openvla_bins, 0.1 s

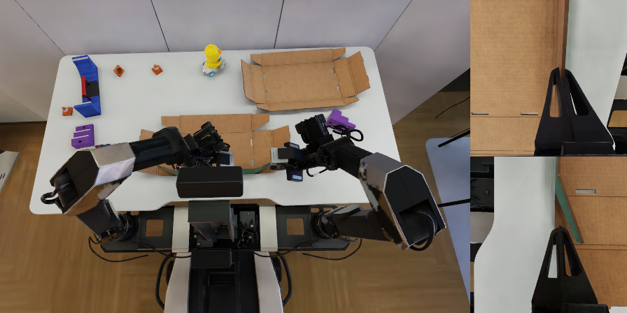R 117 33 778, -63 24 74, -3 -96 29, 0. L -91 43 786, 18 28 94, 3 96 -29, 3. Camera 820, 0 -31 -95

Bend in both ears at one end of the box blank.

126 123 130 128 128 128 0 128 128 128 128 128 128 0
